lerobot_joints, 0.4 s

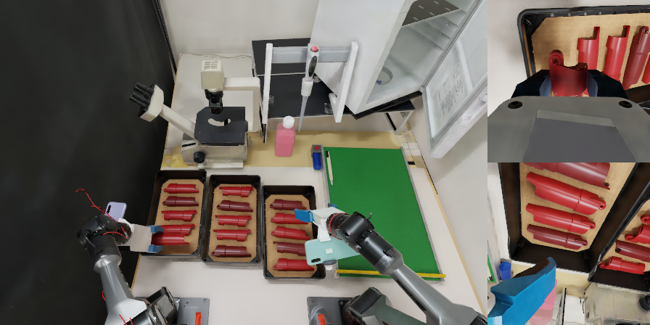R joints 35 58 -47 -15 57 -15, 279 -175 152, 49 11 -87, -23 97 0, 86. L joints 37 62 -44 -16 67 88, 199 316 98, 32 -12 -94, 95 0 32, 36. Camera -117 25 1007, 56 2 -83, 1 -100 -2
{"right_j1.pos": 35.4, "right_j2.pos": 58.3, "right_j3.pos": -47.4, "right_j4.pos": -15.2, "right_j5.pos": 56.5, "right_j6.pos": -14.8, "right_grip.pos": 67, "left_j1.pos": 37.2, "left_j2.pos": 62.0, "left_j3.pos": -44.4, "left_j4.pos": -16.2, "left_j5.pos": 67.4, "left_j6.pos": 88.2, "left_grip.pos": 28}

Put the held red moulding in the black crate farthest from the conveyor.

{"right_j1.pos": 35.4, "right_j2.pos": 58.3, "right_j3.pos": -47.4, "right_j4.pos": -15.2, "right_j5.pos": 56.5, "right_j6.pos": -14.8, "right_grip.pos": 68, "left_j1.pos": 25.4, "left_j2.pos": 79.2, "left_j3.pos": -49.3, "left_j4.pos": -7.5, "left_j5.pos": 66.2, "left_j6.pos": 73.4, "left_grip.pos": 23}
